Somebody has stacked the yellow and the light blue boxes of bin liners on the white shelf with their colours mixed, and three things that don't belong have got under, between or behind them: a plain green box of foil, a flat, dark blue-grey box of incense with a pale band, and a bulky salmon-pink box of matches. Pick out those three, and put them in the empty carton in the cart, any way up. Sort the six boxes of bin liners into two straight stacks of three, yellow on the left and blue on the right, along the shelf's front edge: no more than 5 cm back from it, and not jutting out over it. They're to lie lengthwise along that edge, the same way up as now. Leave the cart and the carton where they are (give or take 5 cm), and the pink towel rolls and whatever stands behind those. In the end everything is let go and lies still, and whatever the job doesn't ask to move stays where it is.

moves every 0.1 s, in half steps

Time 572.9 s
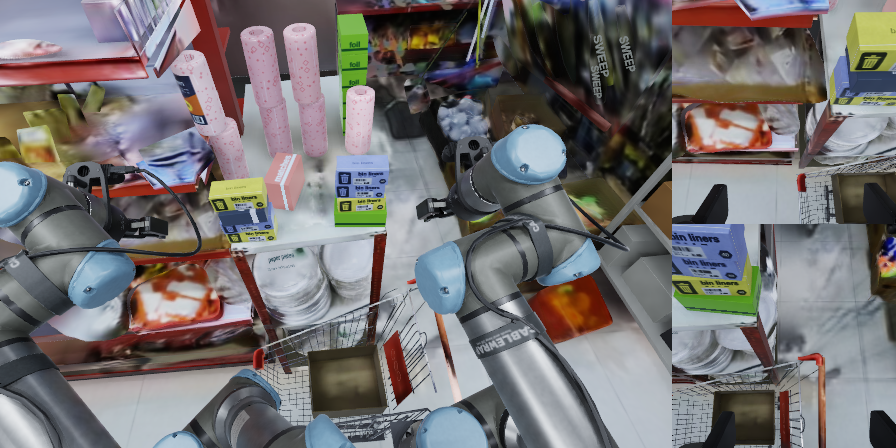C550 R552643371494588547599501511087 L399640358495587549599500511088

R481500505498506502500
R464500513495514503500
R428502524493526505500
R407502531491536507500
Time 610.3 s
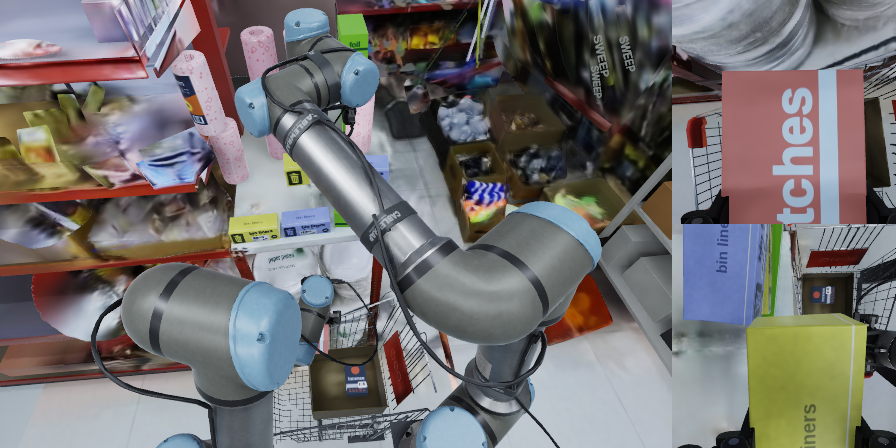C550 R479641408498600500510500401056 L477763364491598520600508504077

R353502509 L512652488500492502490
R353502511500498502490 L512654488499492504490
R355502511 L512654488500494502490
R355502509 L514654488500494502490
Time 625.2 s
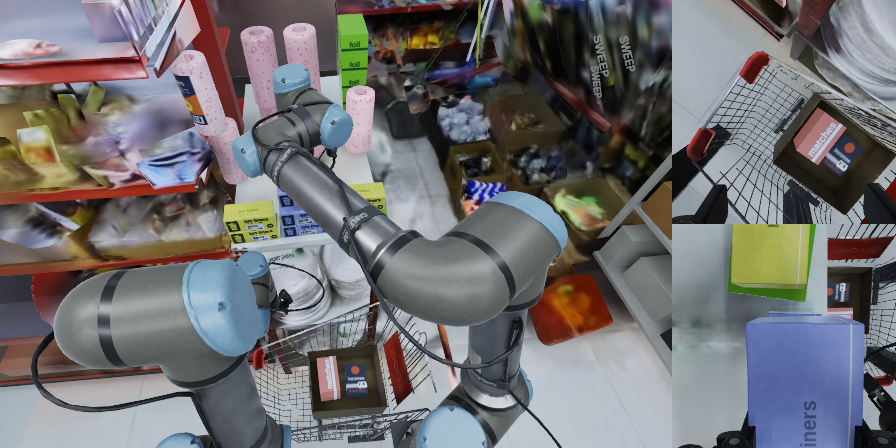C550 R472670416500600500513500401056 L445758364500600499571501571088

R488542496
R500524500
R500512500
hold
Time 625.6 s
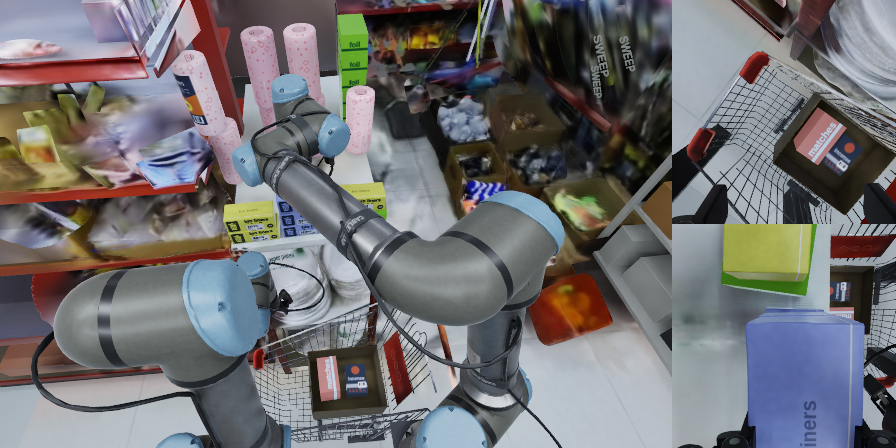C550 R472674416500600500514500401056 L445758364500600499571501571088

hold
R500508502
R500514502
R500512502500500502523
R500504500500500502523
R500500500500500502523
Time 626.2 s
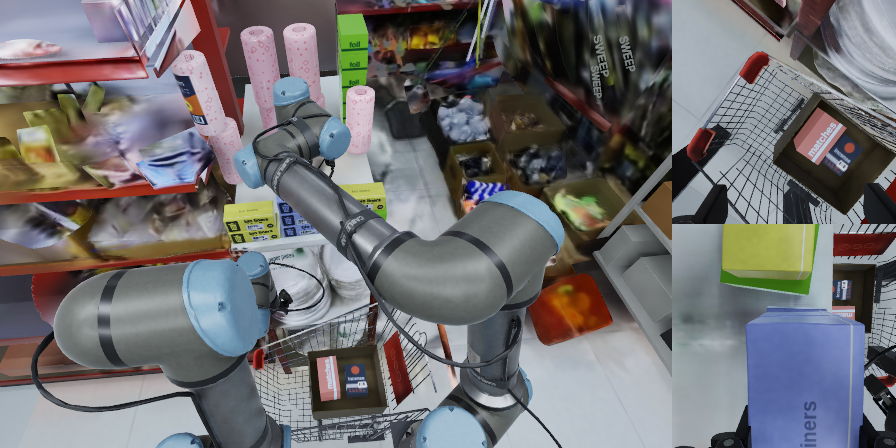C550 R471675416499600500514500401067 L445758364500600499571501571088

R500500498500500500518
R500474500500500500506
R500448500
R535426509
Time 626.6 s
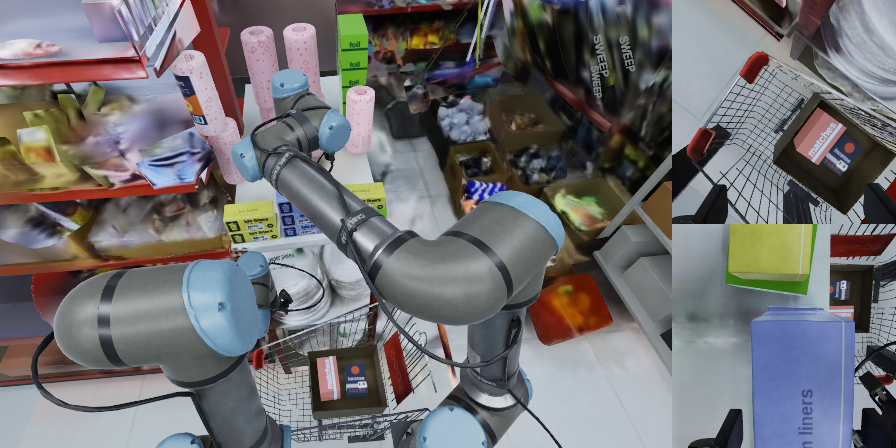C550 R472670416499600500514500401079 L445758364500600499571501571088

R570424516500504500500
R617460529500506500500
R635500534500508500500
R642528535500506498500
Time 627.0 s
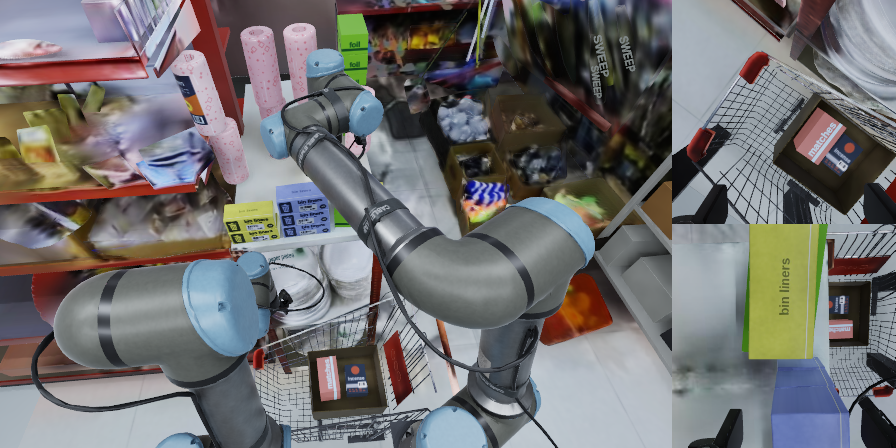C550 R493664421499600500510500401079 L445758364500600499571501571088

R635526534500506498500
R601518525
R576510519500504500500
R533502507
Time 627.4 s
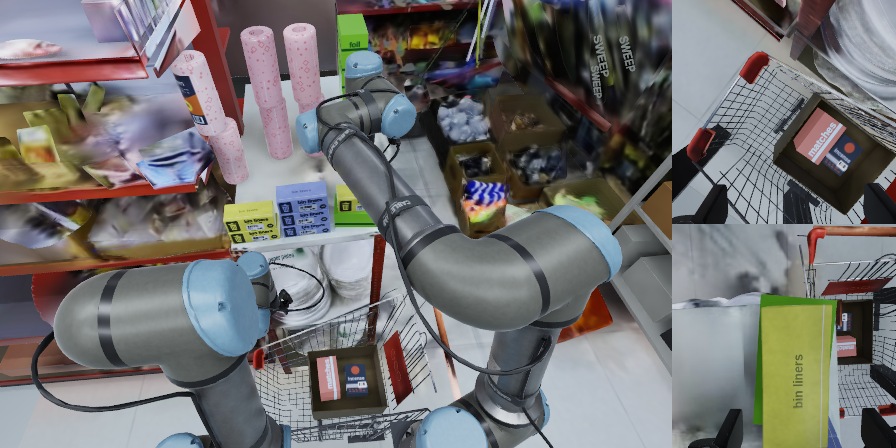C550 R510667426500600500507500400079 L445758364500600499571501571088

R516500504
hold
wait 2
R498526500
R498550500
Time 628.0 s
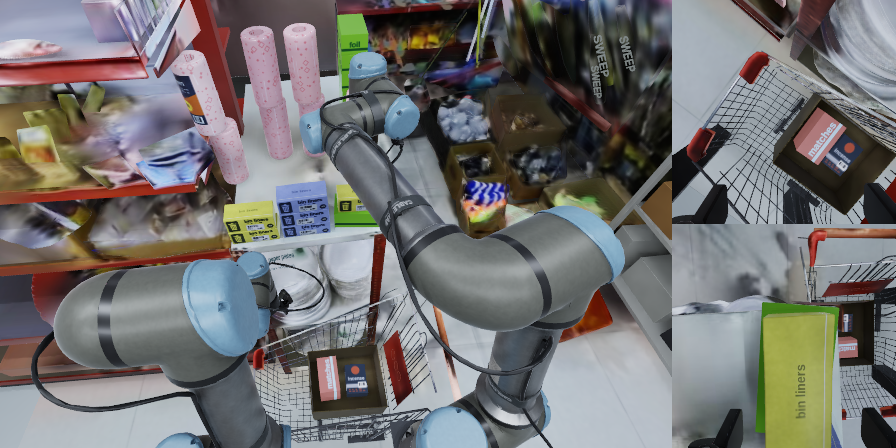C550 R511670426500600500507500400079 L445758364500600499571501571088

R498578498
R498586500
R498578500
R500560500
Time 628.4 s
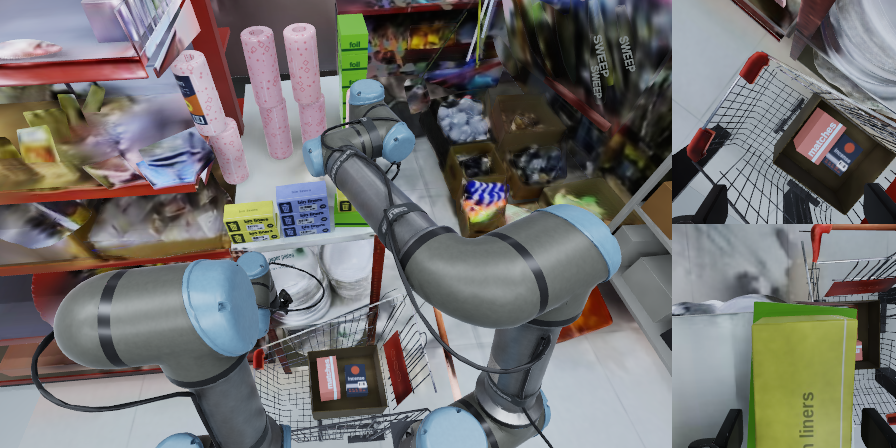C550 R511684426500600500507500400079 L445758364500600499571501571088

R500530500498500500460
R500514500498500500460
R500502500500500500460
R500500498500500500460
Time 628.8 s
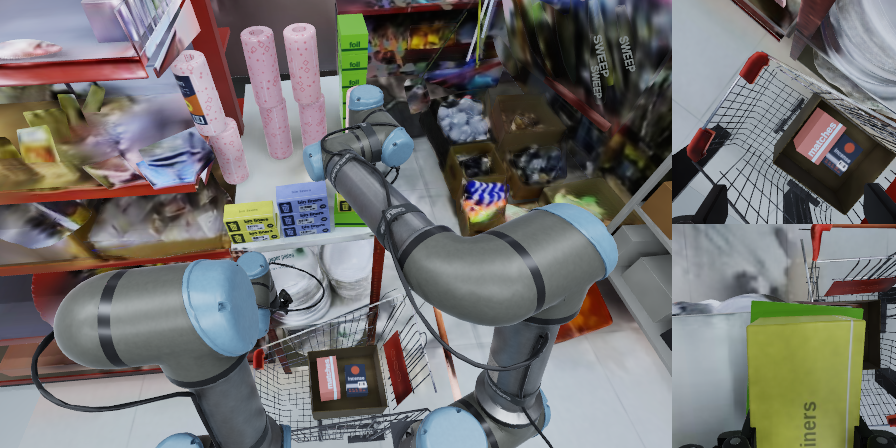C550 R511686426500600500507500400055 L445758364500600499571501571088

R500500498500500500460
R500500498500500500460
R500500500500500500460
hold
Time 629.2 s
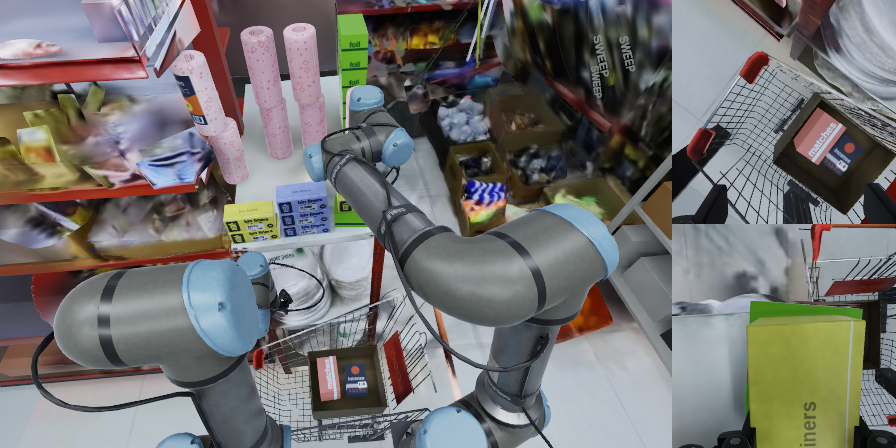C550 R511686426500600500507500400055 L445758364500600499571501571088

hold
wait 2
R500476500
R500452500
R500406500
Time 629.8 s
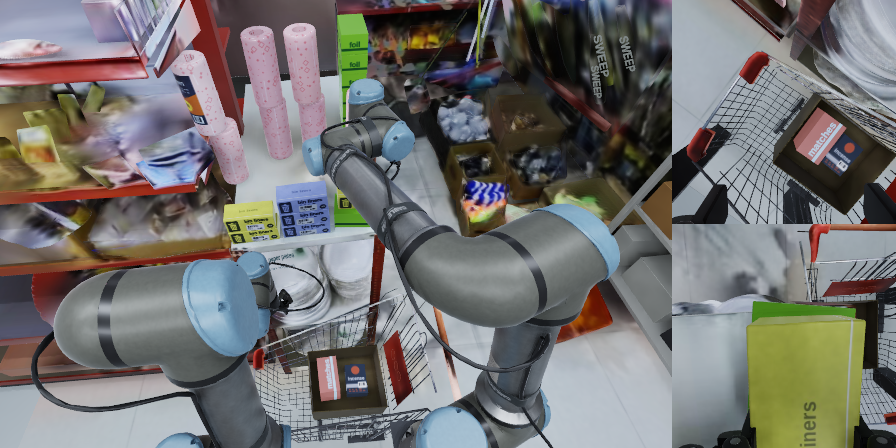C550 R511681426500600499507499400055 L445758364500600499571501571088

R500378500
R480360497
R461364492
R412406483500498500490
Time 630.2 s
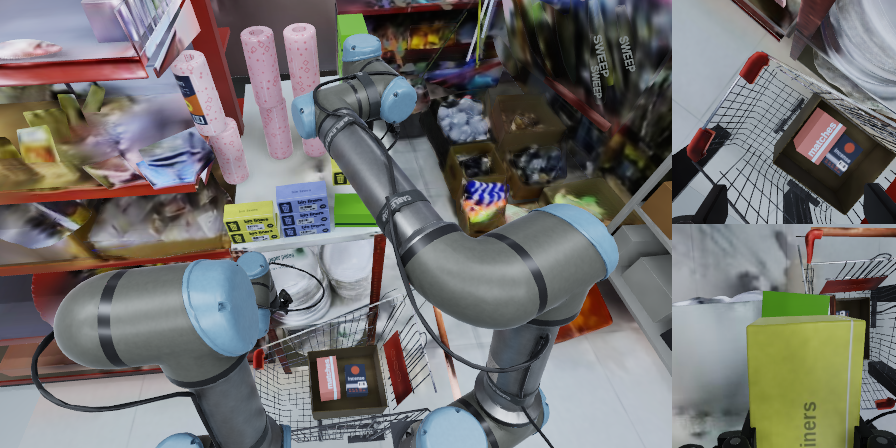C550 R506657425500600500507500400055 L445758364500600499571501571088

R378448476
R351480470500496500490
R352482472
R352484472500496500490
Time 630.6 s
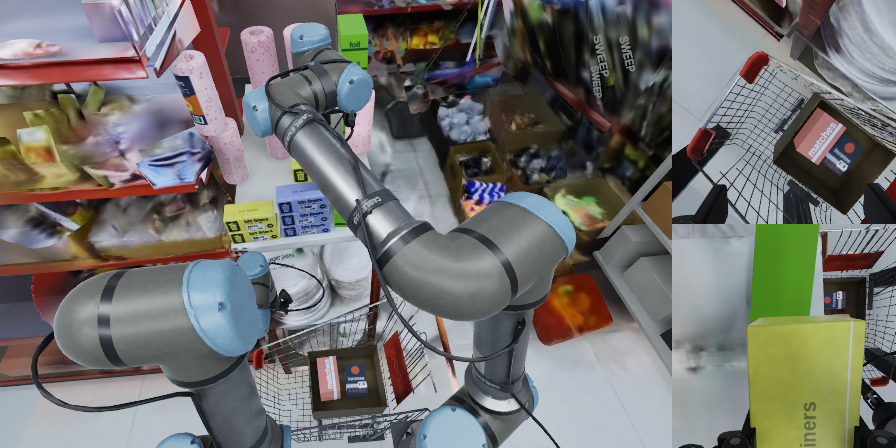C550 R480651420500600500509500400055 L445758364500600499571501571088

R352484472
R351484470500496500490
R351486470
R353494470500496500490
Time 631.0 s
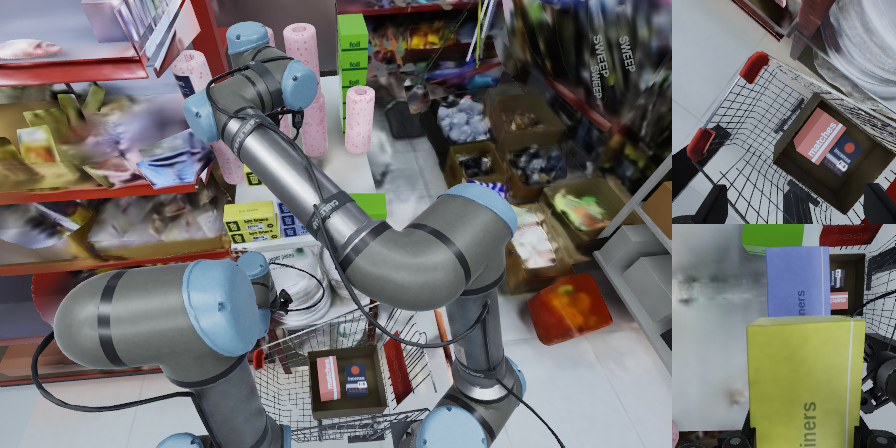C550 R453648415500600500511500401055 L445758364500600499571501571088

R355502471
R396556479
R435606488500498500490
R478624497
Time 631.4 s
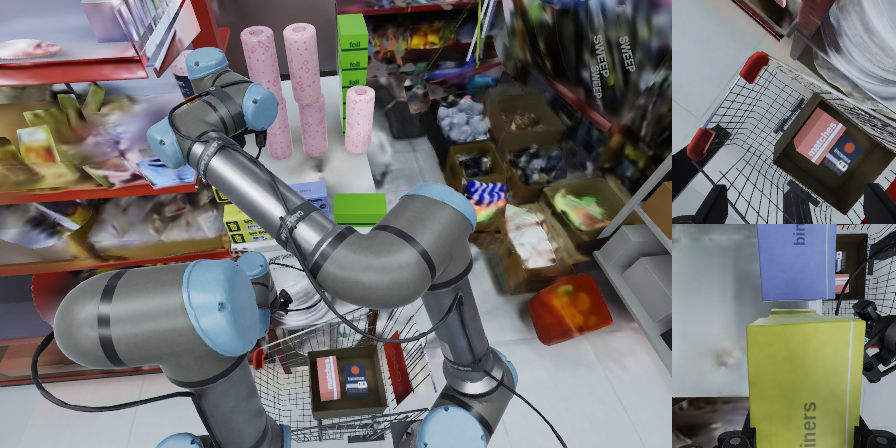C550 R435661411500600499513499401055 L445758364500600499571501571088

R490600499
R502568498
R502548498
R500520500
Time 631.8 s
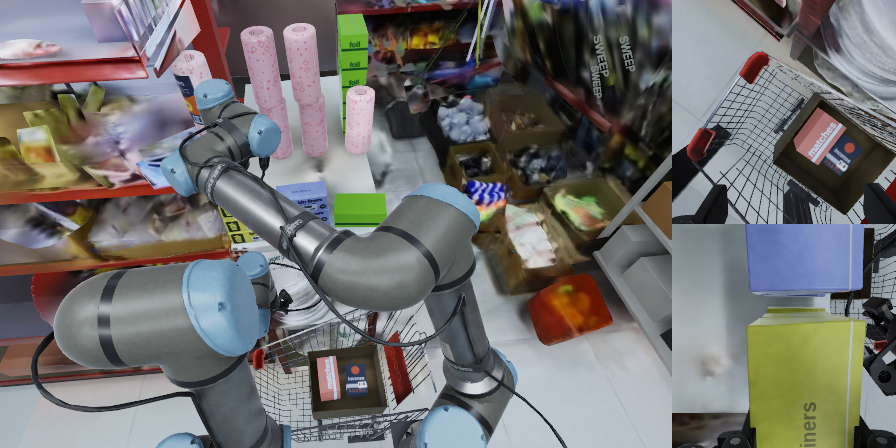C550 R434674411500600499513500401055 L445758364500600499571501571088

R500506500
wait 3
R500504500
R500510500
R500508500502500500523
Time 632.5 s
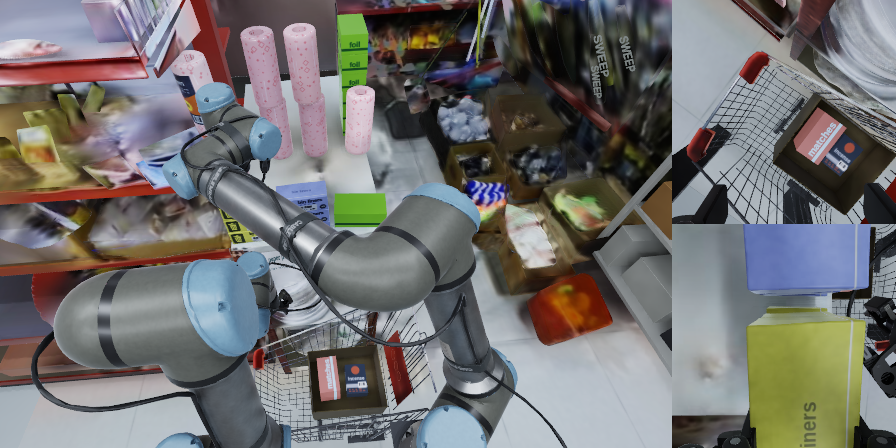C550 R434675411500600500513500401055 L445758364500600499571501571088

R500502498502500500523
R500498498500500500523
R500500500500500500517
R500476500500500500506
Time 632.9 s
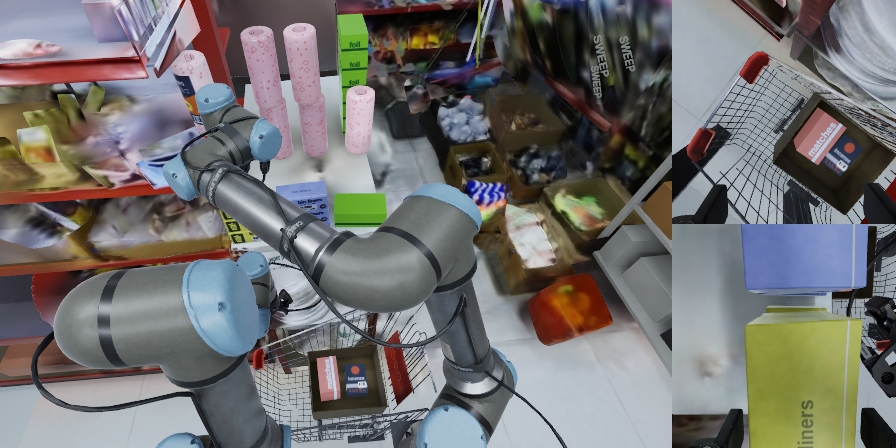C550 R434675411500600500513500401078 L445758364500600499571501571088

R500456500
R520418501 L514484504500496500500
R542402500 L525466506500494500500
R591420501 L552432516502488500500
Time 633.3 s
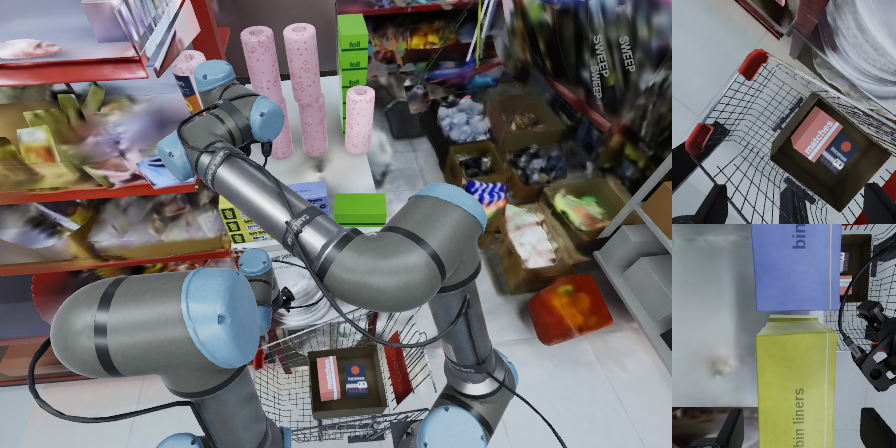C550 R439661411500600500513500401078 L448754364500600499568501573088

R623450500 L568410518502484500500
R648478499 L583390524502480500500
R648482499 L585386525500480500500
R648484499 L589382525500480498500
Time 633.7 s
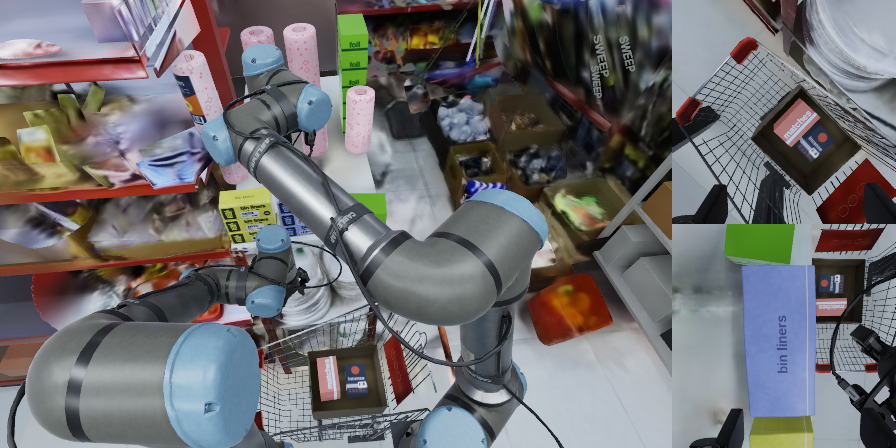C550 R465656411500600500513500401078 L462735368500600500559501581088

R648484499 L589382525500478498500
R645484501 L589382525500478500500
R645486501 L589382525500478500500
R646486499 L590382523500480500500
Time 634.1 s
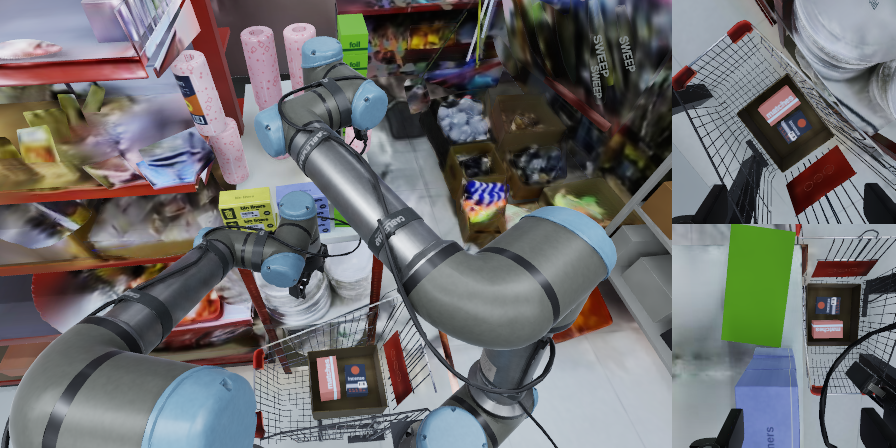C550 R493654411500600500513500401078 L479713373500600499547500588088

R648486497 L590382523500480500500
R648486497 L591384527500480500500
R648486499 L590388531500480500500
R648486499 L590396547500478500500
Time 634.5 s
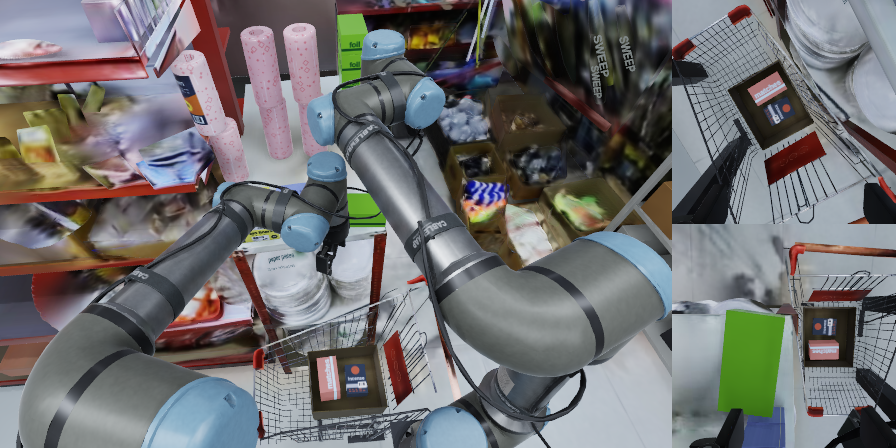C550 R520651411500600501513501401078 L495691378500600500535500594088

R648486499 L590404560500476500500
R646488497 L578434588500472500500
R646488497 L567460609500470500500
R646488497 L546502630500474500500
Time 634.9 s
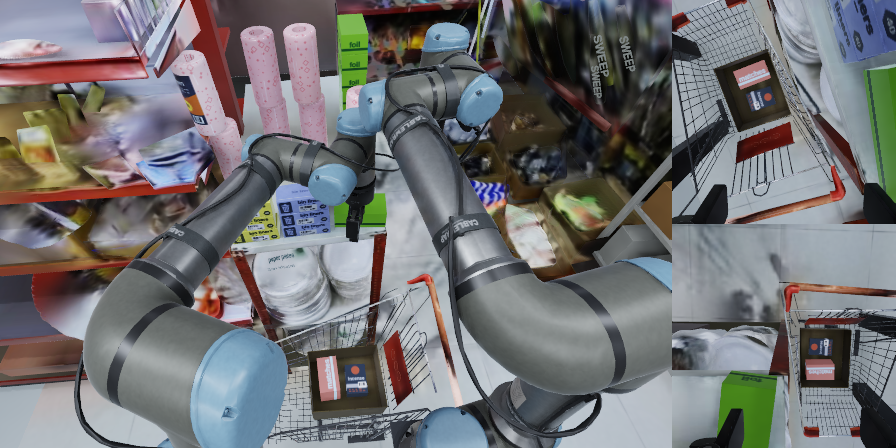C550 R547649411500600500513500401078 L509679395500600500518500598088

R648486499 L533526636500476500500
R631488501 L519540634500480500500
R615490501 L517534632498480500500
R577492501 L512522601498486500500
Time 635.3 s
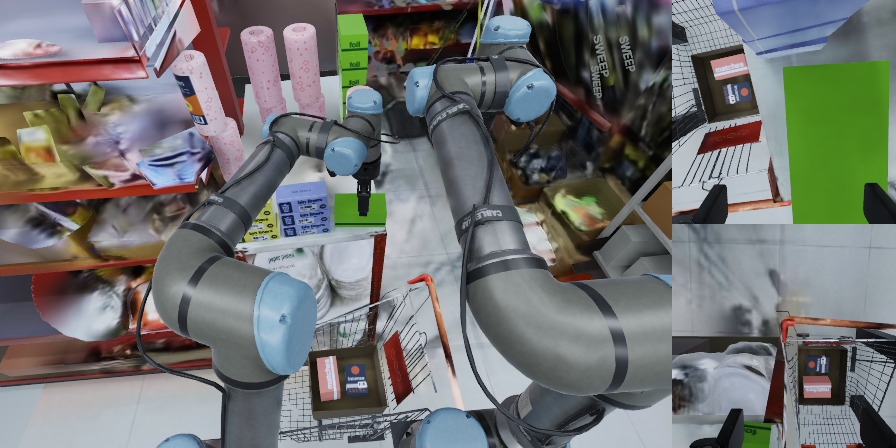C550 R571647411500600501513501401078 L513684420500600500505500600088

R551496499 L508514572498488500500
R518498501 L504506531
R508500499 L502504514
hold
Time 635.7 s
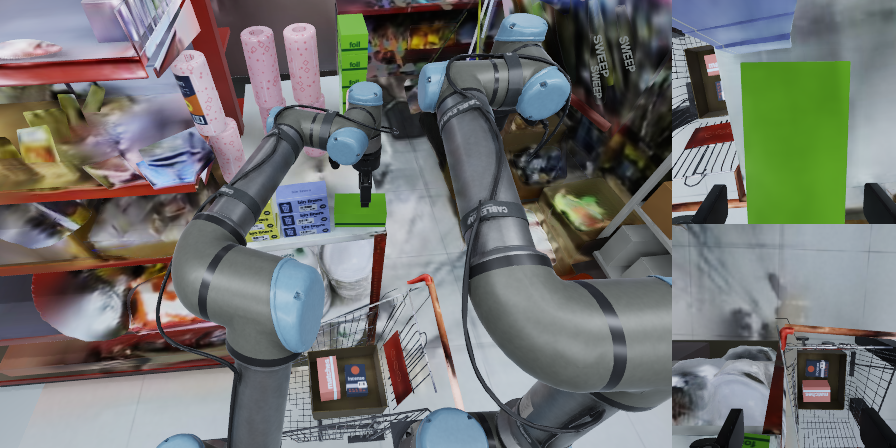C550 R575646411500600500513500401078 L514685426500600500501500600088

hold
L500504500
L500504500
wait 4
L504520503
L508538503
L506542501
L504530499
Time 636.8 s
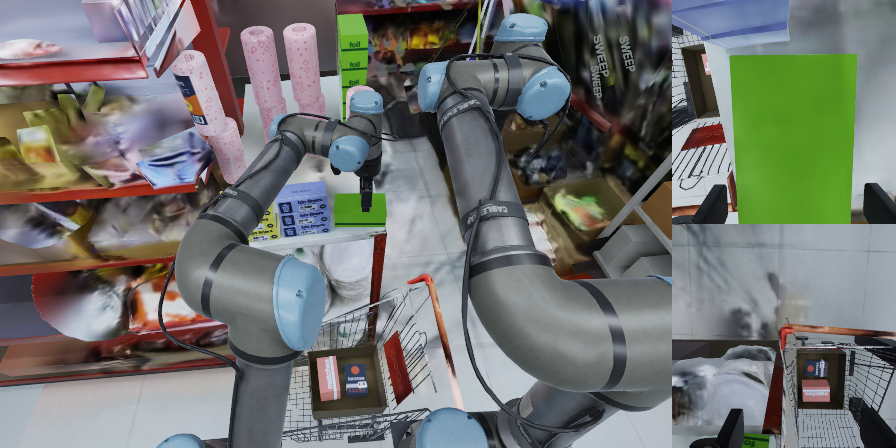C550 R575646411500600500513500401078 L514691427500600500501500600088

L502522500
L502520500
L502522498
L500522498
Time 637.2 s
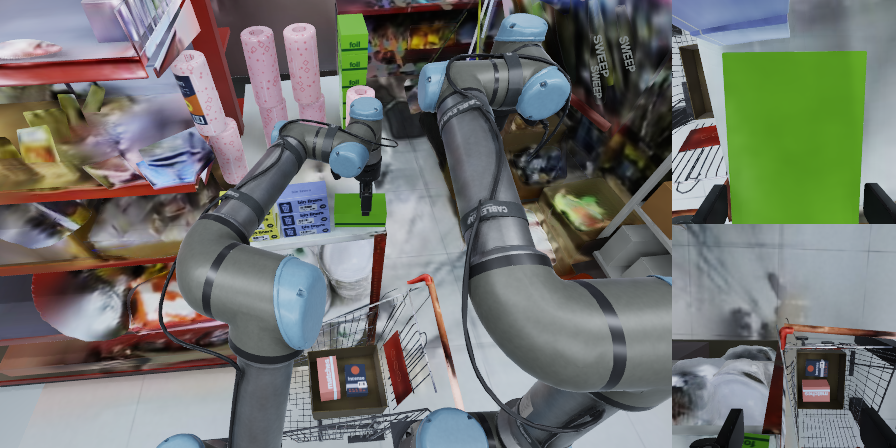C550 R575646411500600500513500401078 L514695427500600500501500600088

L502526500
L500530500
L500520500500500500460
L500508498500500500460
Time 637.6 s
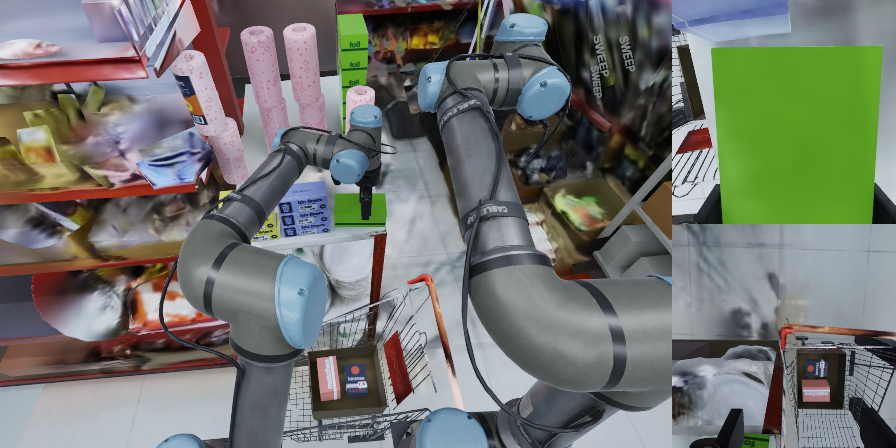C550 R575646411500600500513500401078 L514699427500600500501500600082

L502498500502500500460
L500498500500500500460
L500498498500500502460
L500498498500500500460
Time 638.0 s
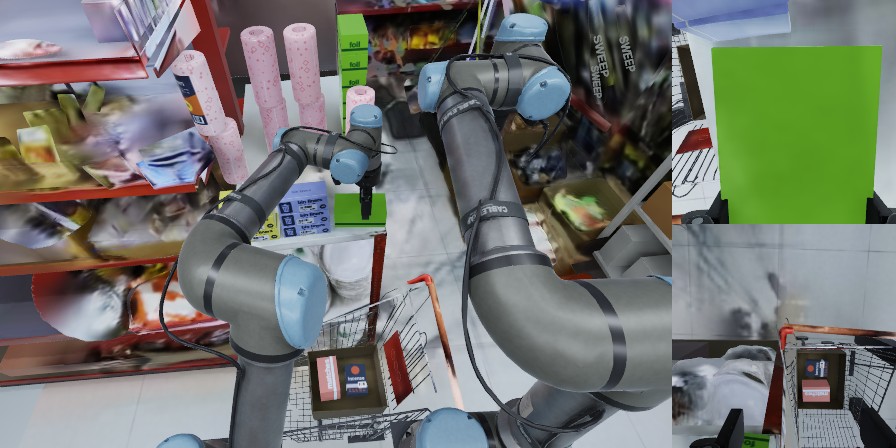C550 R575646411500600500513500401078 L514699427500600500501500600077

hold
hold
hold
hold
L500476500
